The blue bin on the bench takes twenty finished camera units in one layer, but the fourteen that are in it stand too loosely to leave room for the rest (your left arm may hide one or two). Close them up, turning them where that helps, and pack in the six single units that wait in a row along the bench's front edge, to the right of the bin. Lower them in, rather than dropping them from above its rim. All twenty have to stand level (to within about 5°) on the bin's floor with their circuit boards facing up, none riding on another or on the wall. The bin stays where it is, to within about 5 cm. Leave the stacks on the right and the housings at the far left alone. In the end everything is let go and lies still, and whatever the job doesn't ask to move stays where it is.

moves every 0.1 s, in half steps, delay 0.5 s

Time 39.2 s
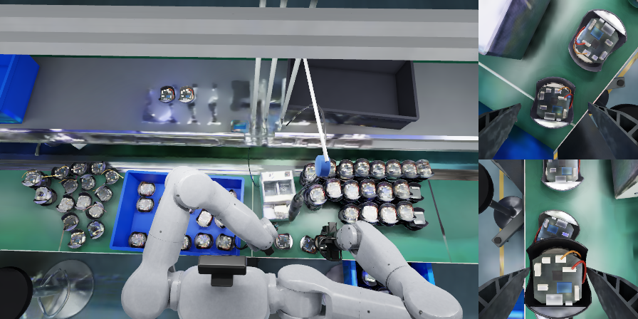C569 R579798269479598501504500600064e601675221 L516801273505600503554500416080e463684300

L497516499498500501470
L497508499498500501470
L497502499500500500482
L497502499501500502487
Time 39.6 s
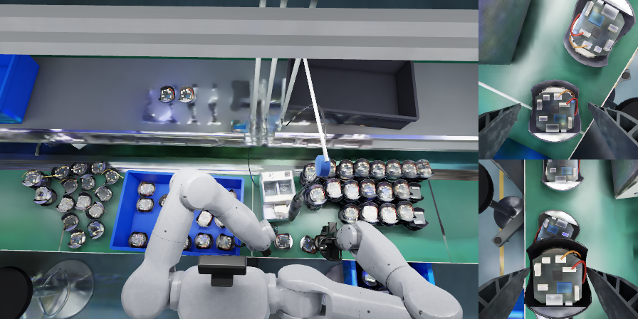C569 R579798269479598501504500600064e601675221 L516809273505600503544500410080e466687300

L496502500501500502487
L496502500500500500487
L493458505500506500490
L491416510498512501490
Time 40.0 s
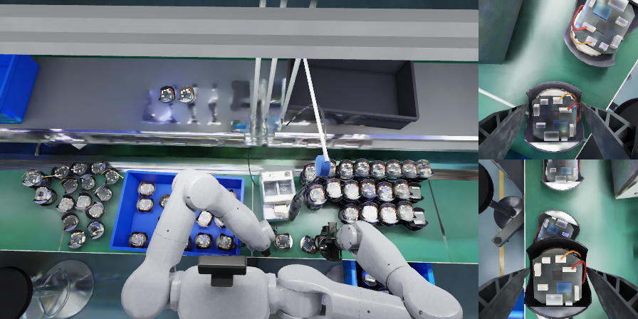C569 R579798269479598501504500600064e601675221 L516812273505600502544500410064e467690300

L495386524502520499490
L491380532502524499490
L490378534502526499490
L491378536503526497490
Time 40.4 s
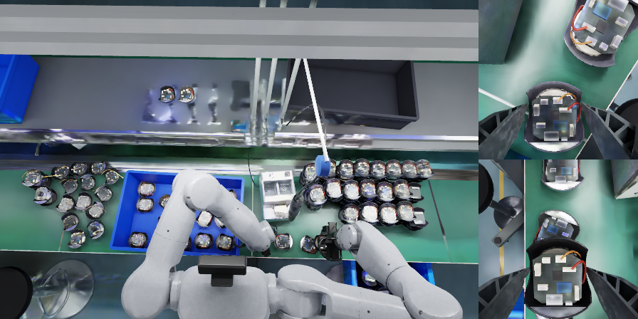C569 R579798269479598501504500600064e601675221 L515811273505600502543500410064e466688300

L484408530503522497490
L476440525501516497490e450454479
L453472522500514500490e448466485
L435488531503512501490
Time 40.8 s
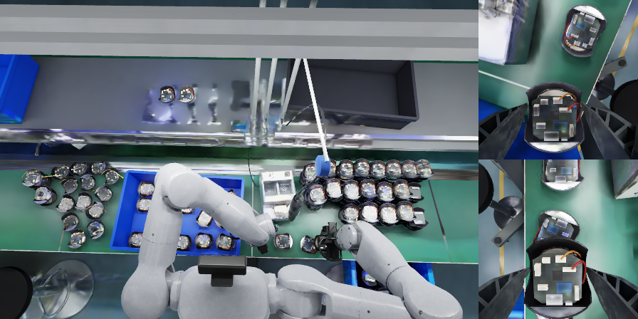C569 R579798269479598501504500600064e601675221 L513790276504600501529499404064e456674298

L426496526501510502490
L429496523500510500490e435484484
L428500519498510501490e441476477
L426498526501510502490
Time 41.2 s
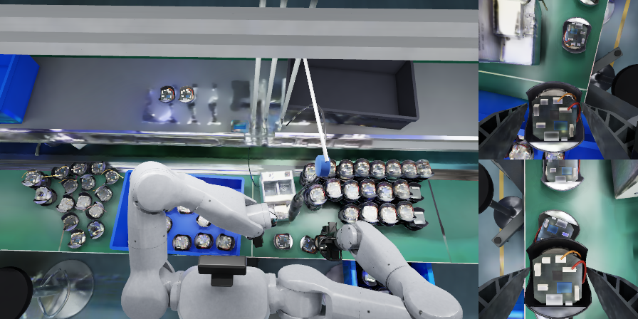C569 R579798269479598501504500600064e601675221 L509774281506600500514499401064e444663295

L427502522500506500490
L426506515500504500490e450476469
L427508511498504501490e466466460
L423512512
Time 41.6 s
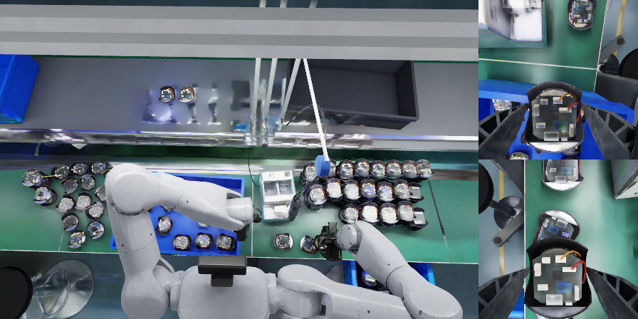C569 R579798269479598501504500600064e601675221 L496773287506600500505500400064e431661294

L425516507500500500490
L428518499e463490472
L428518499e468486470
L423520502501500502490
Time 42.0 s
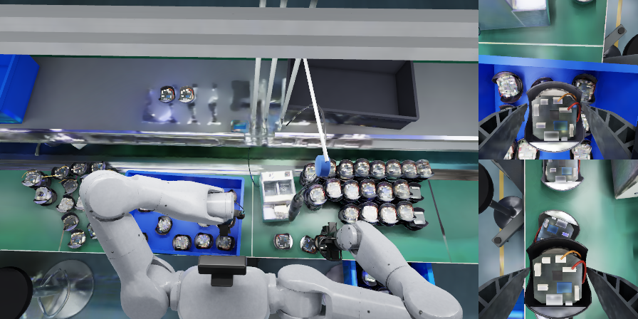C569 R579798269479598501504500600064e601675221 L482774290506600500498500400064e419659289

L428520499
L430518498
L428518499
L428520499498500501490
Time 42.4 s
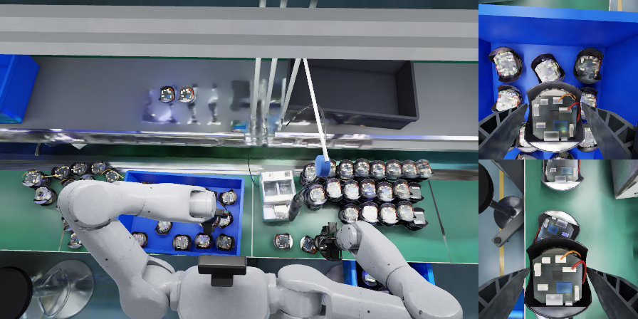C569 R579798269479598501504500600064e601675221 L467777292506600500497500400064e411657283

L428520499
L429518501
L430518503
L430518503
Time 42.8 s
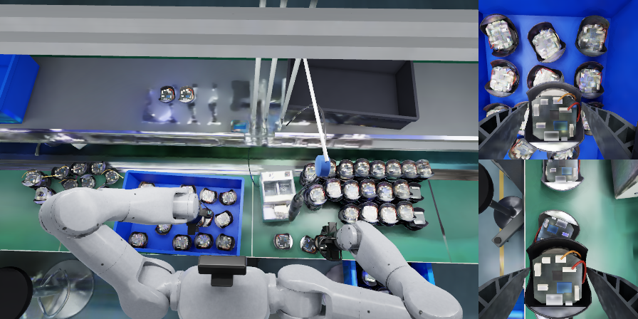C569 R579798269479598501504500600064e601675221 L453782293505600501496501400064e403656278

L428520504
L428520504500500500490
L427518502
L425518503
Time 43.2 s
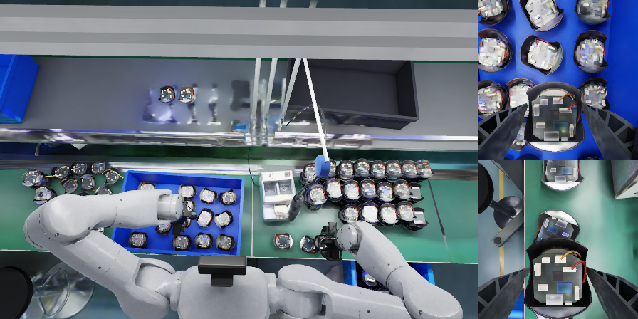C569 R579798269479598501504500600064e601675221 L439786293505600500494500400064e397657273

L428518504
L428520504
L427520502
L434518501501500502490
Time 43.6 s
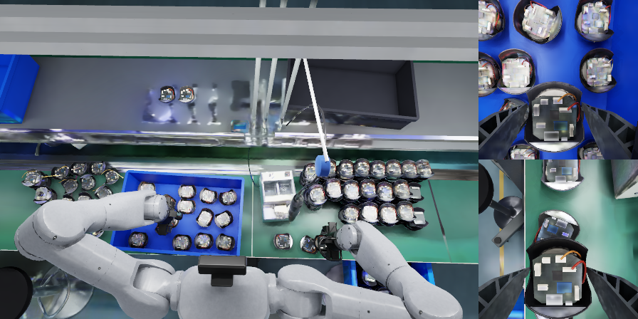C569 R579798269479598501504500600064e601675221 L425790293506600500493500400064e394657269

L456512499
L465510499
L466510501
L466510501
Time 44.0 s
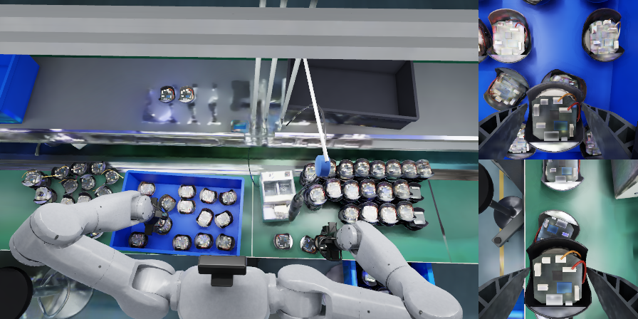C569 R579798269479598501504500600064e601675221 L411794294506600500493500400064e392658267

L473510498
L478508498
L482506499
L485504500
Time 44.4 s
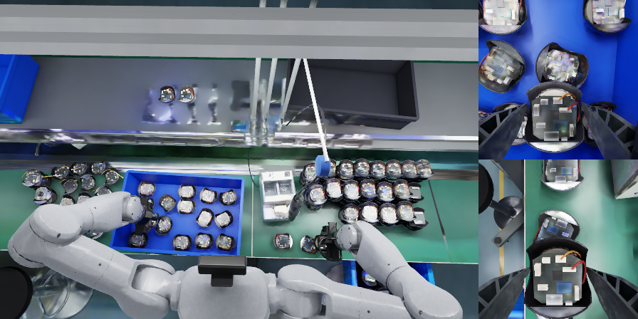C569 R579798269479598501504500600064e601675221 L402796294505600500493500400064e390659267

L487504499
L485504500
L485504500
L491504499
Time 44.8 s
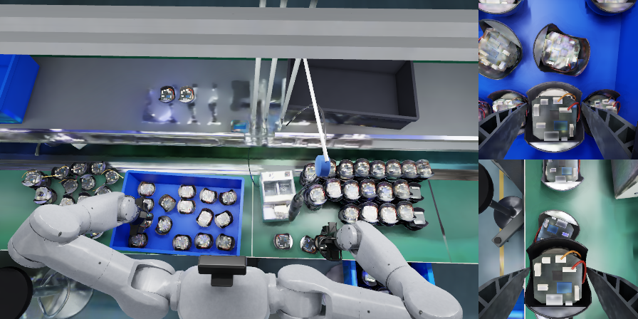C569 R579798269479598501504500600064e601675221 L396798294505600500493500400064e389660267

hold
hold
hold
hold
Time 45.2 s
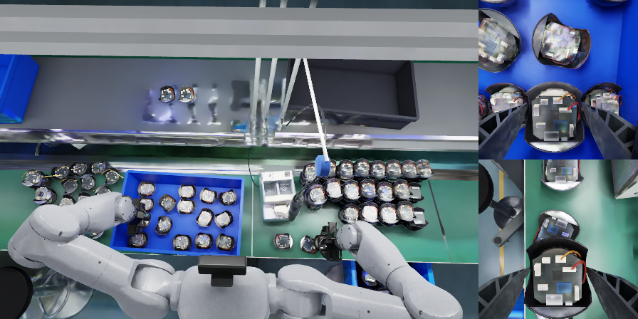C569 R579798269479598501504500600064e601675221 L394799295505600500493500400064e389661267

L498520501
L497542499500498500490
L498548496
L501544497
L500536500
L502530499
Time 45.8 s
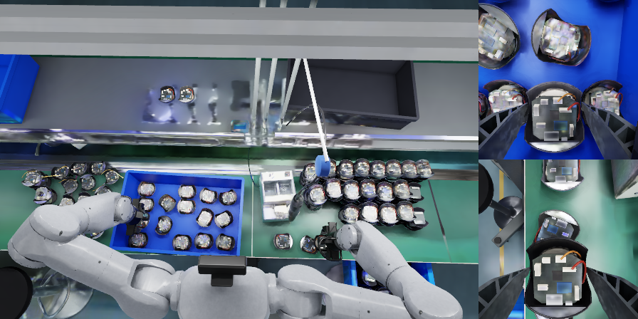C569 R579798269479598501504500600064e601675221 L393800295505600500493500400064e388662267

L502516499499500498514
L502506499499500498506
hold
hold
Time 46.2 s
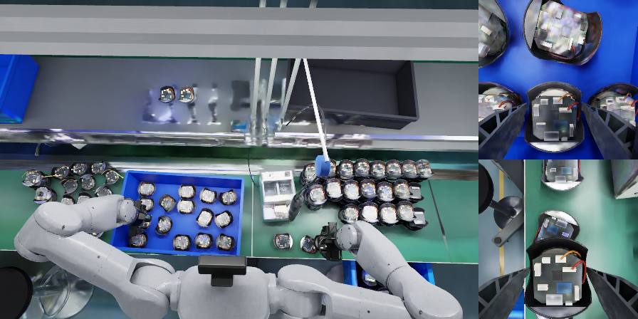C569 R579798269479598501504500600064e601675221 L392808294505600500494500400064e385669270

hold
hold
hold
L501474502
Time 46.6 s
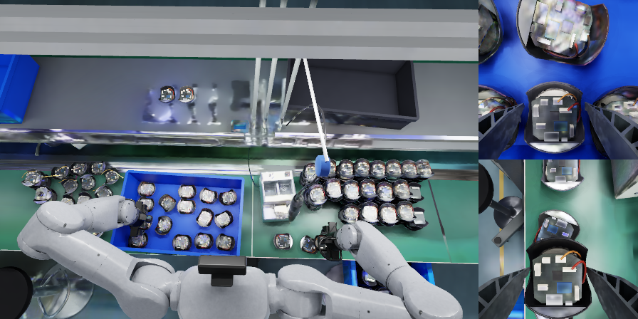C569 R579798269479598501504500600064e601675221 L392811294505600500494500400071e384672271

L501450502
L510442504
L522446502
L539456499502500499511
L546462501502500499511
L574452500501500497507
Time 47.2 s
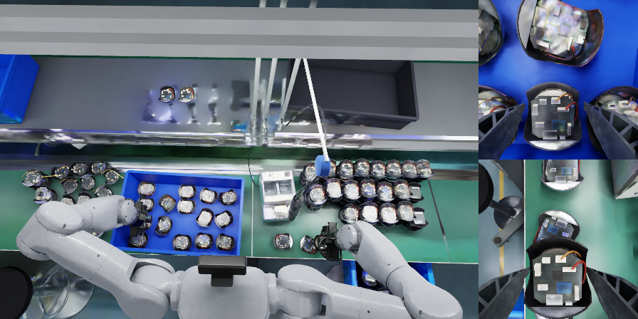C569 R579798269479598501504500600064e601675221 L393808294506600499494500400070e385670270

L596438502500500496500
L607432501
L605432502501502497500
L600434500502502495500e519470473
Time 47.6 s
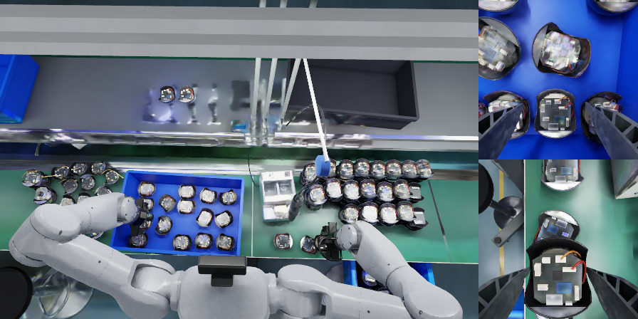C569 R579798269479598501504500600064e601675221 L398799294506600500494500400076e389661267

L596438502e513476475
L586454499503502497500
L577468498
L569476495501500497500
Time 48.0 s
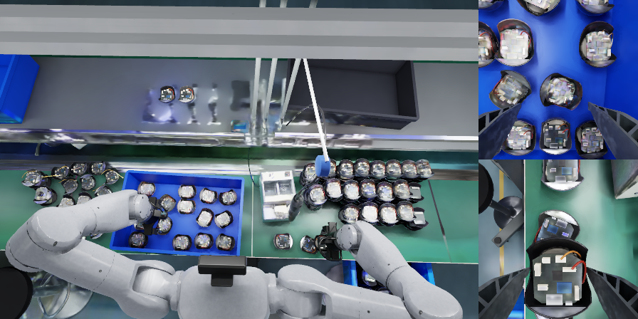C569 R579798269479598501504500600064e601675221 L417787293509600499496499400080e394653264

L570486493500500496500
L572496490
L571500488498502496500
L572500486498502494500
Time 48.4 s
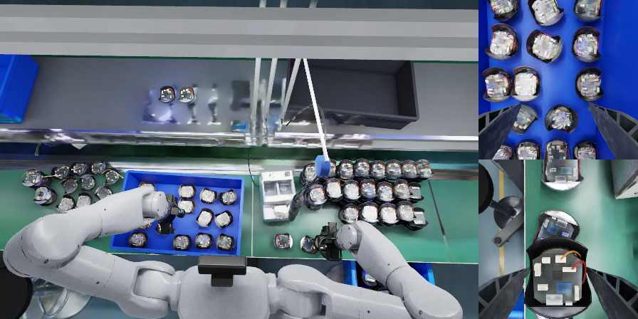C569 R579798269479598501504500600064e601675221 L435777293512599500496500400080e397649261

L573500487
L572502486501502497500
L572502486500502496500
L571502484
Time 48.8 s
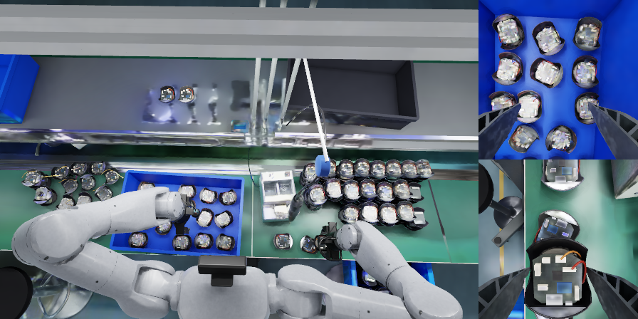C569 R579798269479598501504500600064e601675221 L449774292514599500497501400080e400650265

L569502489498502496500
L572502490
L572502490500502496500
L571502488
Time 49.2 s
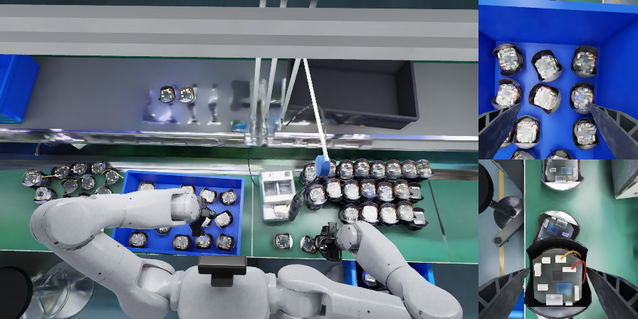C569 R579798269479598501504500600064e601675221 L464774290518598500498501400080e405651273

L571500488500500496500
L573500489
L573502489500502496500e564502519
L573506487
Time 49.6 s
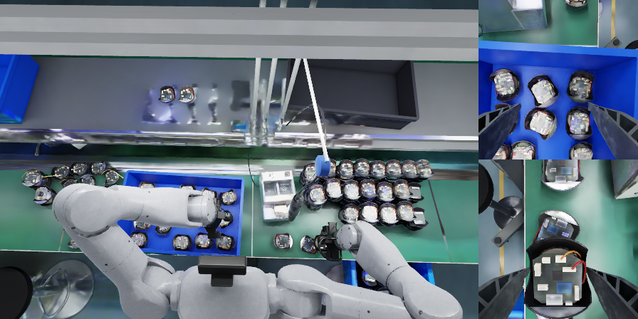C569 R579798269479598501504500600064e601675221 L479774288521598500498500400080e414653281

L571508488500500496500
L570510486
L565522484500500496500
L564534482
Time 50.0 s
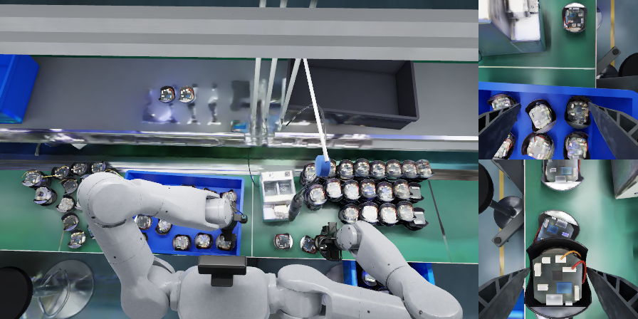C569 R579798269479598501504500600064e601675221 L494774286524597500499500400080e425654287

L558538478498502496500
L558540478
L555546477498500496500
L555546477
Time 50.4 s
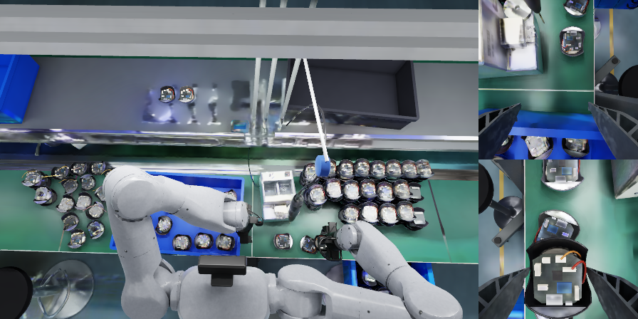C569 R579798269479598501504500600064e601675221 L508776284527596500499501400080e437656290

L553546476498500496500
L555546477
L549544478499500498500
L531530487e522546512
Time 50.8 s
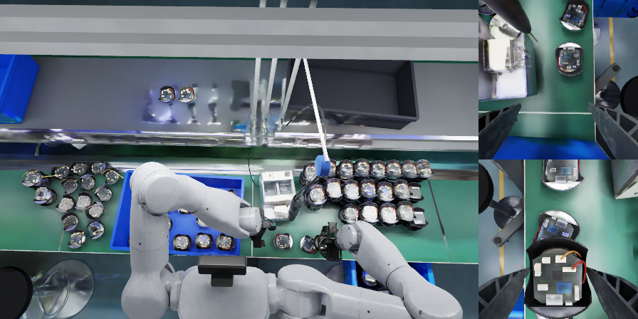C569 R579798269479598501504500600064e601675221 L520783281530595500499501400080e449663294

L524524490499500498500e510542513
L526522489
L526522489
L518520492502498499500
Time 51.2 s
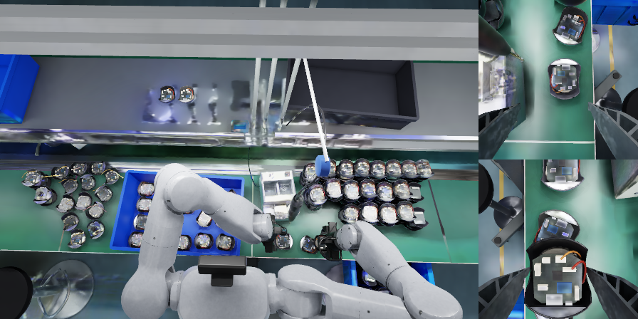C569 R579798269479598501504500600064e601675221 L531791277533594500499500400080e460672297

L515516494
L510514494
L509512496e502520506
L507510497500500500500e500520506
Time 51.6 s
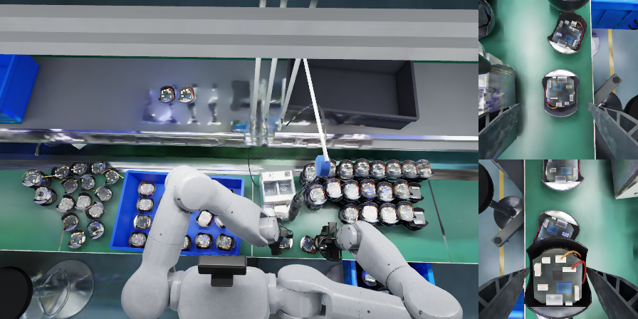C569 R579798269479598501504500600064e601675221 L537796275535594500499500400080e464680298

L510508494
L509508496
L505508496
L501504497
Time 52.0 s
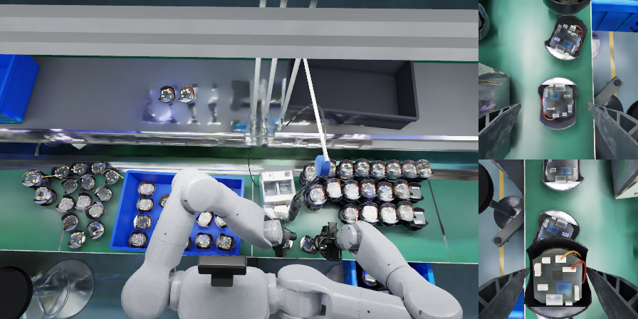C569 R579798269479598501504500600064e601675221 L540799274535594501500501400080e468683298

hold
hold
hold
hold
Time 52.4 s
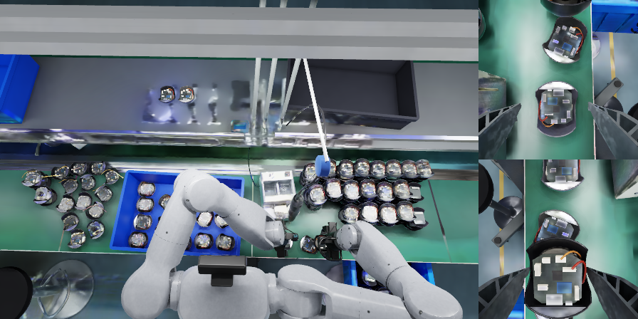C569 R579798269479598501504500600064e601675221 L542800273536593500500500400080e469686298

L500532500500502500500
L501562497
L498558494
L498536494
L499524498
L499514498500502500470
L499506498500502500470
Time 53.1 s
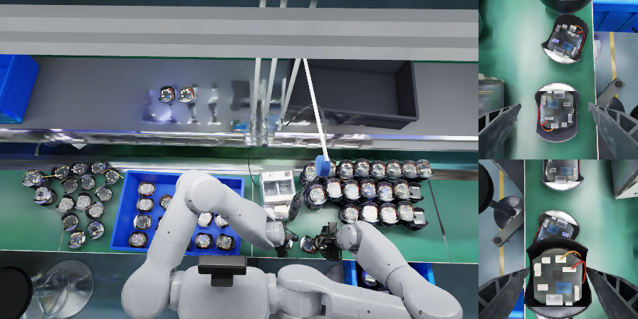C569 R579798269479598501504500600064e601675221 L543804273536593501500501400080e470688298

L499500498500500500482
L499500498500500500486
L500500500500500500486
L500500500500500500486
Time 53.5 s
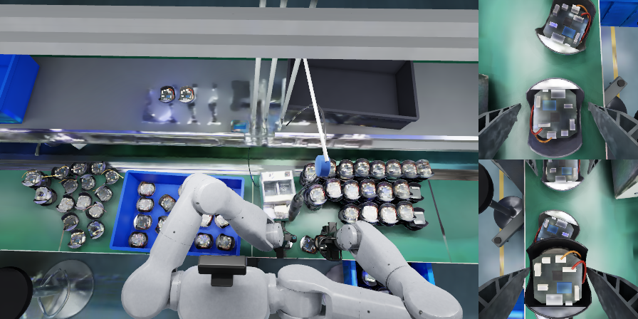C569 R579798269479598501504500600064e601675221 L543811273536593500499500400075e472693298

L496478500
L490454502
L479444511
L470446517
L446432520500502500490
L430416524
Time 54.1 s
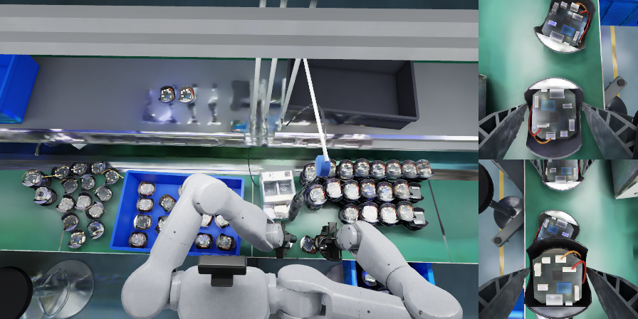C569 R579798269479598501504500600064e601675221 L543811272536593500499500400065e472693298

L422408532502502499490
L422406530
L420406531502502499490
L422408532
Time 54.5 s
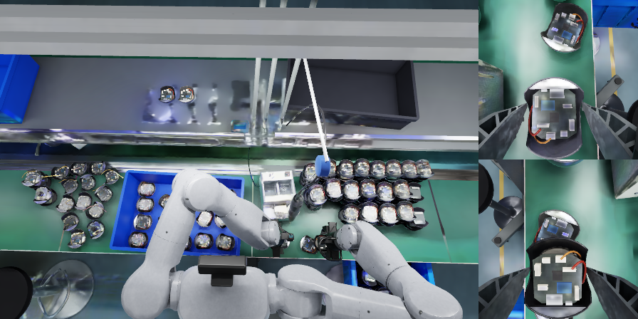C569 R579798269479598501504500600064e601675221 L537801273535593499498500400065e465684299

L442438526
L459466521502500499490
L449486519
L436488524502502499490e441478472
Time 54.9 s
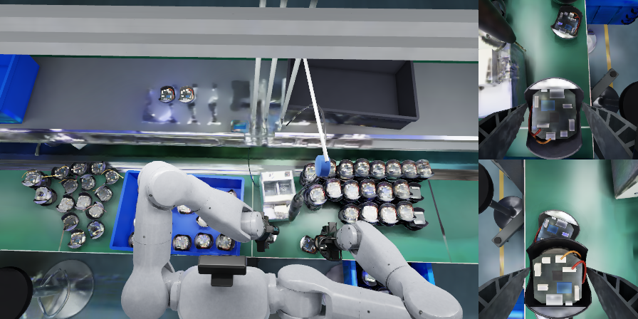C569 R579798269479598501504500600064e601675221 L521784278535594498496499400065e447669298

L427494523e436480470
L428496525
L432498524
L432500524
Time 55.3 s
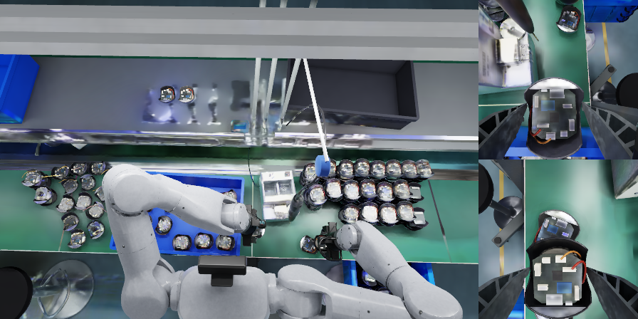C569 R579798269479598501504500600064e601675221 L510774282536593498495500400065e431660293

L429502523500500500490
L430502520
L433514515
L434526508
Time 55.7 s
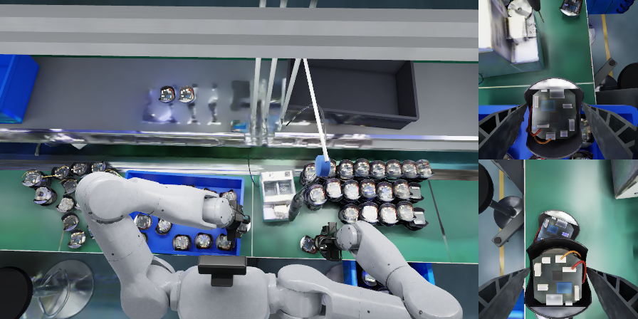C569 R579798269479598501504500600064e601675221 L496773286536593498493501400065e418657288

L435530501
L437532500
L437534500
L438536497
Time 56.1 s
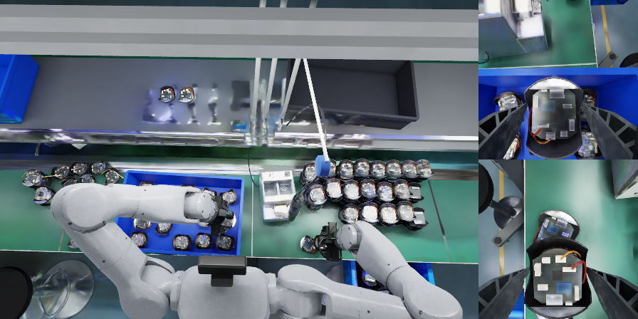C569 R579798269479598501504500600064e601675221 L483774291535594498492501400065e407657282

L439536499
L435536501
L438534502
L438534502
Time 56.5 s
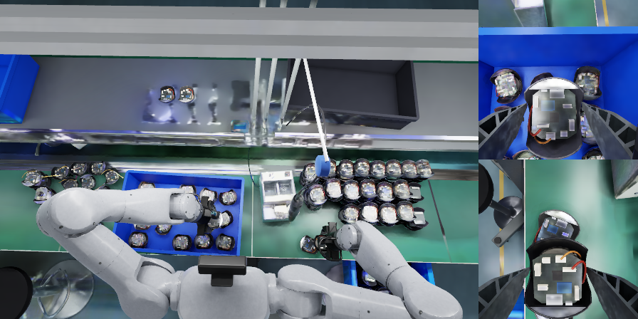C569 R579798269479598501504500600064e601675221 L470781291535593498492501400065e399660278

L442532502
L461522501
L470518500
L470518500
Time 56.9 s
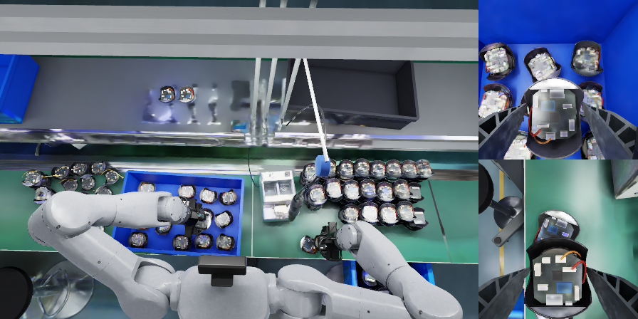C569 R579798269479598501504500600064e601675221 L457788291536593498492501400065e394663276

L470518500
L476514499
L480512499
L485510500
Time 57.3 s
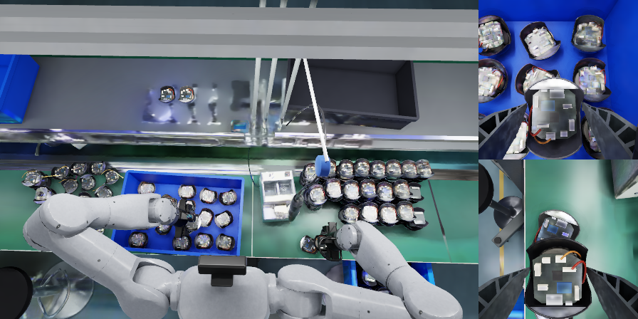C569 R579798269479598501504500600064e601675221 L448793291535593498493501400065e391665274

L487508499
L487506501
L487508501
L487508501
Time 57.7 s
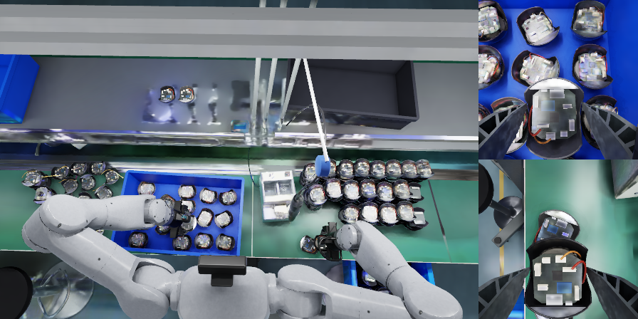C569 R579798269479598501504500600064e601675221 L443797291535593498493501400065e390666274

L493506499
hold
hold
hold
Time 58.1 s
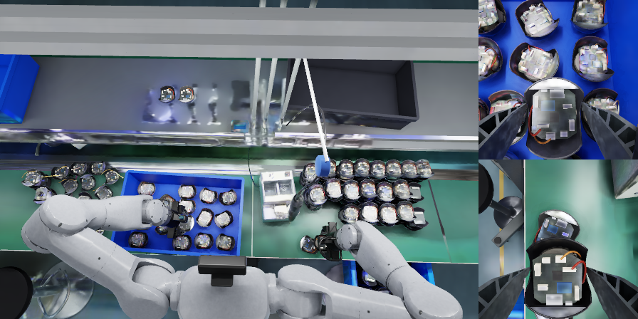C569 R579798269479598501504500600064e601675221 L440798291535593498493501400065e389667274

hold
R489502500 L500512500500502500490
R478502500 L500524500
R468502502 L503528501
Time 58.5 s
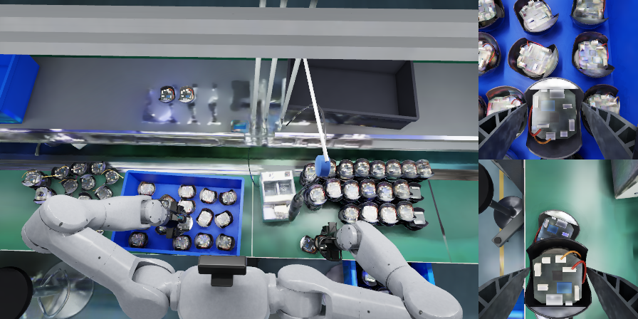C569 R579798269479598501504500600064e601675221 L439799291535593498493500400065e389668274

R467502503502500504490 L503530501
R464502502 L501530502
R466502501 L500530500
R466502501500498504490 L503530501
R467502503 L503528501
R467502503 L503516501500502500514
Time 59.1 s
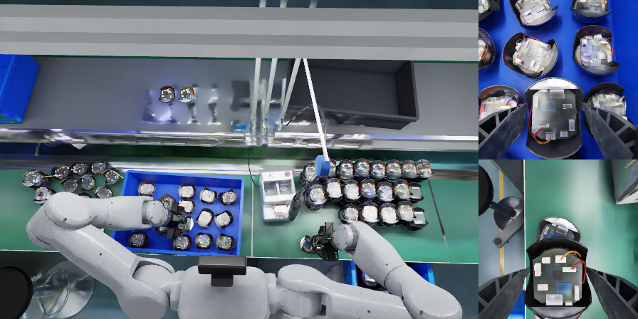C569 R576799269479598501504500600064e602675222 L439803291535594498492501400065e389671277

R464502502500500504490 L502506499500502500506
R466502501
R468502502 L501488502
R467502503502500504490 L502476504
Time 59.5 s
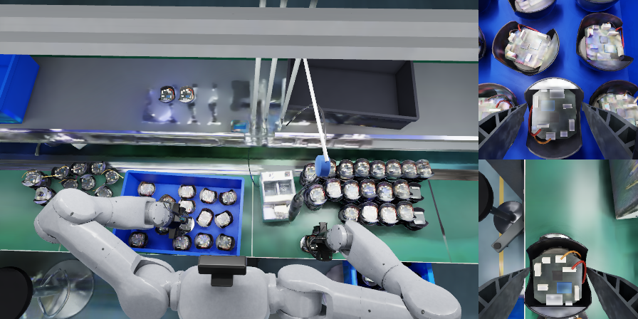C569 R570799269478597501504500600064e603677222 L439809291535594498492500400065e389676280

R466502501 L503468503
R468502500 L503466501
R468502500500498504490 L507468501500498500500
R468502502 L512472504500496500500
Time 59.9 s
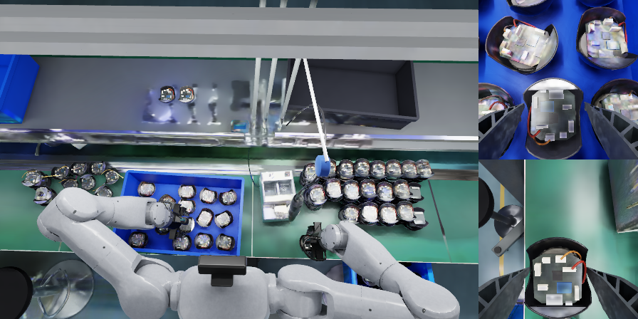C569 R564800269476597501504500600064e603679223 L439811291535594497492500400071e389677281

R477502501 L510480504
R474504500 L517488504500494500508
R471506499 L526494505500490500508
R465506499 L532496504502488499505
